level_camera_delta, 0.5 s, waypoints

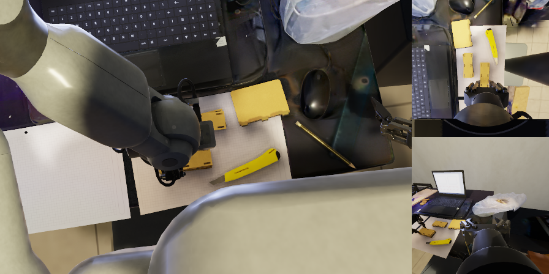R 318 880 227, -32 59 75, 93 3 37, 89. L -63 1035 127, 0 100 0, 17 0 -99, 35. Camera 1071, 0 99 17, 100 0 0

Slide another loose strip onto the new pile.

L500507499500500500489
